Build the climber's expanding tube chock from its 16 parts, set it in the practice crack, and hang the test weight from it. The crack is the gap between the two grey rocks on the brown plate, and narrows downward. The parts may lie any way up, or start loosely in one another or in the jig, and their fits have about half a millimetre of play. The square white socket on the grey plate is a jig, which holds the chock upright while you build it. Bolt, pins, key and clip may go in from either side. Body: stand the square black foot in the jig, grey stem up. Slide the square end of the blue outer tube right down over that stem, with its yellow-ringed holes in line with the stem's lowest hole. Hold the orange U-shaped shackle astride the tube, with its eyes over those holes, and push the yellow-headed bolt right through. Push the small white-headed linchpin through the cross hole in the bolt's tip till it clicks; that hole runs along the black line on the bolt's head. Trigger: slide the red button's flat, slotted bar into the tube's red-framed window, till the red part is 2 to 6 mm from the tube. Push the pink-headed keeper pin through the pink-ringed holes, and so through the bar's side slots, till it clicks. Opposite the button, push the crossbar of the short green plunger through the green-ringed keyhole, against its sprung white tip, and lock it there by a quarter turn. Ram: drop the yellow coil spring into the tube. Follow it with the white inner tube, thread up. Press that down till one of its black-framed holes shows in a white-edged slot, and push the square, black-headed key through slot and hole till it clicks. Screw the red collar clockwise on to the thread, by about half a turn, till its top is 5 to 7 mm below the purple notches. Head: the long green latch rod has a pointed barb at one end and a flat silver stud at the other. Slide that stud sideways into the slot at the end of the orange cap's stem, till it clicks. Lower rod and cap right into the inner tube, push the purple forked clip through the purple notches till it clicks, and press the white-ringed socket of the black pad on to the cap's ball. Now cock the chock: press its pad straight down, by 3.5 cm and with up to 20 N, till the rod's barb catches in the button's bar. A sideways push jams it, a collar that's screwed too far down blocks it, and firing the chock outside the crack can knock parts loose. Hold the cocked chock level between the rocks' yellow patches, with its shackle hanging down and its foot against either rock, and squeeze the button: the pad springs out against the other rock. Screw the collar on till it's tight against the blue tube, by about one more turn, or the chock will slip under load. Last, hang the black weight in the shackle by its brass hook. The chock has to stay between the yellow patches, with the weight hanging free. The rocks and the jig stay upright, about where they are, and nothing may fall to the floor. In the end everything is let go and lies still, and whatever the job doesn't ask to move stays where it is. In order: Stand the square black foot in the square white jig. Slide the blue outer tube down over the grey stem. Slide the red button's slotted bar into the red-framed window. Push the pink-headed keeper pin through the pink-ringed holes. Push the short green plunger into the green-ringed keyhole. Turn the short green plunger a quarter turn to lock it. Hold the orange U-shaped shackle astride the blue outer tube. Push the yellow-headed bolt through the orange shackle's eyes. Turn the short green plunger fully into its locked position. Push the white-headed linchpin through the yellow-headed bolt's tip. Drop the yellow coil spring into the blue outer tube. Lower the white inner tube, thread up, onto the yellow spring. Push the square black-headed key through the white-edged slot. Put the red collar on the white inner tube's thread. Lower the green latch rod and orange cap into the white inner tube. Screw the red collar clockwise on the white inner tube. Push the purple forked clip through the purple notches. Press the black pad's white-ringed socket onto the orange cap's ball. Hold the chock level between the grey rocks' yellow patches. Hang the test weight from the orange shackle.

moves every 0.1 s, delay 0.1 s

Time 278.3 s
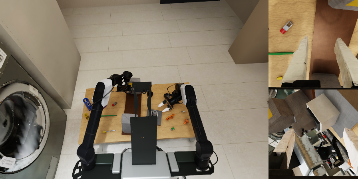C556 R543775386417542463551585483071 L471749416501595533600497508042

L438466519508472498505
L435470516507470497500
L432481511506467496500
L431491507505466495500
L433506502503466493500
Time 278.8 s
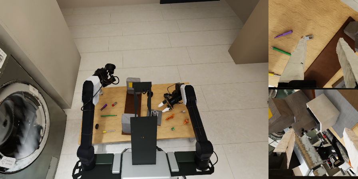C556 R543775386417542463551585483071 L440736424487591541581486557047

L435516498502466491500
L437524493501466490505
L437526490500467489505
L438524486500467489500
L437523483501466489500
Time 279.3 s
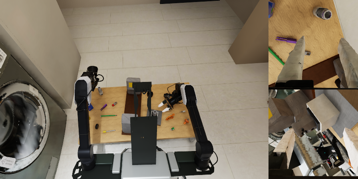C556 R543775386417542463551585483071 L410745422483592535531471591051

L438520479502467489500
L438518476502467489500
L441517472502467488500
L444516470503467488500
L466526472503476480500
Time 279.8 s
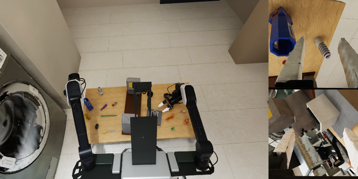C556 R543775386417542463551585483071 L382754412486594532468466588051

L488536475504485472500
L502538474504489468500
L507534472504491467500
L510522475504493470500
L511514478505495473500
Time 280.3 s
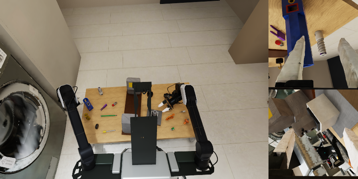C556 R543775386417542463551585483071 L381768402528586542436484575051

L512508484505497478500
L512505488504499483500
L510507496502500491500
L508510502500499497500
L505506503
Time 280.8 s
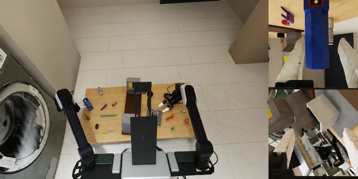C556 R543775386417542463551585483071 L386771397550571549432498573051

L505503501
L502502500
hold
L502501499
L502500500
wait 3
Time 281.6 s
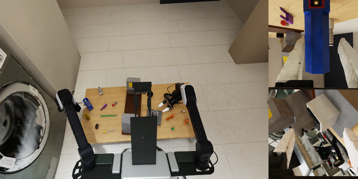C556 R543775386417542463551585483071 L387773398551570549431498573051

hold
L507507502
L513513505499500499500
L519518507
L519521508499500498500
L515517506
L510513504
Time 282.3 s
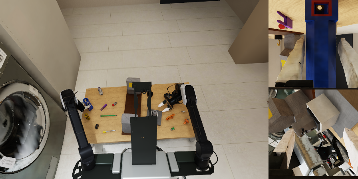C556 R543775386417542463551585483071 L394779401552570549431500572051

L504506502
L502502501
L500500501500500501460
L500500500500500500460
L500500500500500500460
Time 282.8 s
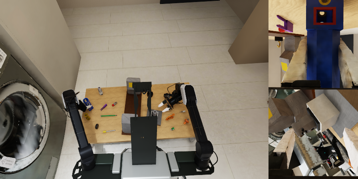C556 R543775386417542463551585483071 L395782402552570549431501572042

L500500500500500500460
L500500500500500500460
L500490500
L500479500
L499475501
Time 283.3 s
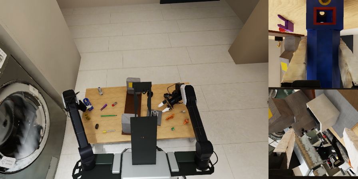C556 R543775386417542463551585483071 L396781402552571548431502572042

L498474503
L497485501
L497494500
L498499500
L498499499
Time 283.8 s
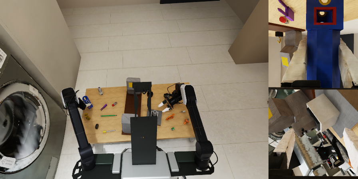C556 R543775386417542463551585483071 L396774402552571548431501572042

L498499500
L498499500
L498499500
L498499500
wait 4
R501496500504501504500 L508500503500502500490
R501492500507501508500 L516500506499503500490
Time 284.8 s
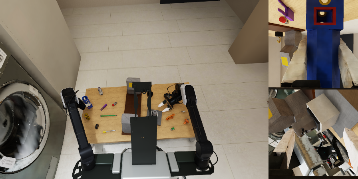C556 R543775386417541464549585484071 L396773402552571548431501572042

R504486498512503512500 L532500512498506499490
R506483497517505516500 L545498517499509499490
R509482495517506514500 L559496518499512499490
R508483494515506511500 L567494517498513499490
R506487495510504508500 L572491515499514498490
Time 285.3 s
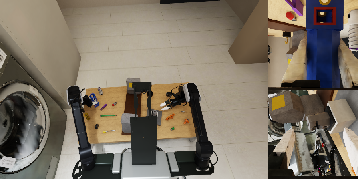C556 R543768385407528476528596504071 L410774407556572541438504578042

R505492496507503505500 L573488512500514498490
R504497498503502502500 L572486507499513499490
R503500499 L572484504499513499490
R502500501 L572481500500514498490
R502500500 L572480496501514498490
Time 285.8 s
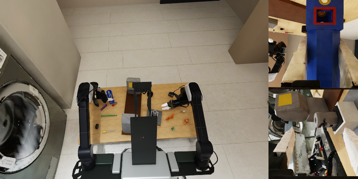C556 R545764384404522483520597514071 L447769411566572523459509591042

R502501500 L571481491501514499490
R502501501 L571482488501514499490
L571483484501514499490
L571484481502514498490
L569485475501514498490
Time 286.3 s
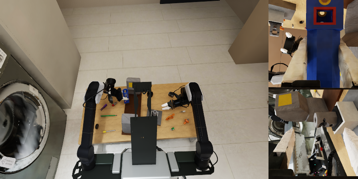C556 R545764384404522483520597514071 L480761406569571508480508598042

L567485472501514499490
L565484469502514498490
L564482467503514498490
L560480464502513498490
L558478462503513498490
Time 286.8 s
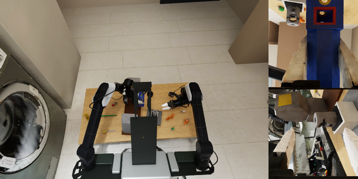C556 R545764384404522483520597514071 L510754393571571494503505600042

L549480464503511498490
L543481466502510498490
L531490473502508499490
L525497479502506498490
L513506487501503499490
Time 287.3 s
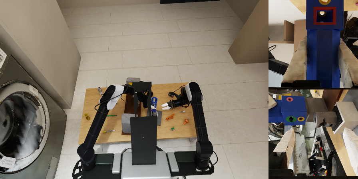C556 R545764384404522483520597514071 L530747378571569485519502598042

L506512493
L502510495
L501504498
hold
hold
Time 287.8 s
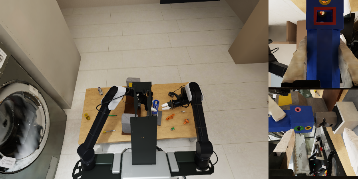C556 R545764384404522483520597514071 L532751376570569484521501598042

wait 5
L502502499
L503506499501499501490
L503508498
L502509497
L500509497
L500508498
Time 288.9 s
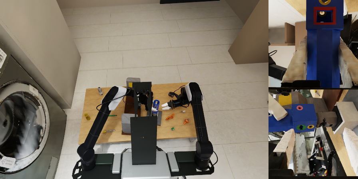C556 R545764384404522483520597514071 L533752377570570487520499598042

L499508498
L499508498
L499507498
L499507497
L499507497
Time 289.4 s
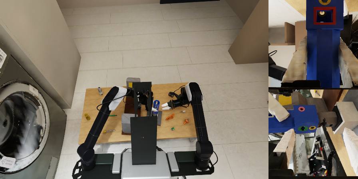C556 R545764384404522483520597514071 L534752377571569487520499598042

L499507497
L499507497
L498507497
L498507497
L498506497
L498506498
L499505498
L499505498
L499505498
L499505498
L499505499
L499505499
L499505499
L499505498
L499505498
L499505499
L498501498
L497498497
L497497496
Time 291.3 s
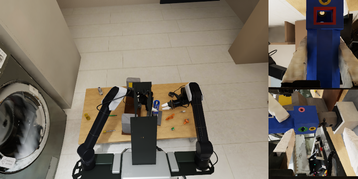C556 R545764384404522483520597514071 L534752377572569487520498598042

L497496496498500502490
L498496497
L499496498
L502492501
L501490501
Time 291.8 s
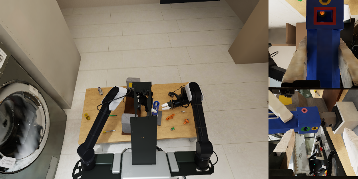C556 R545764384404522483520597514071 L533754375569570485520501598042

L501490501
L501490501
L501491501
L500493501
L500495501
L501496502
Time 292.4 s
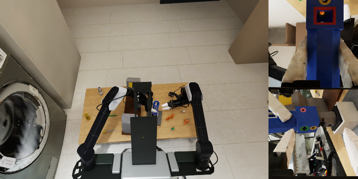C556 R545764384404522483520597514071 L532753375569571485520501598042

L501498501
L501499501
L501499501
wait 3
L502497501
L502496501501500499490
L503495502
L503494501501500498490
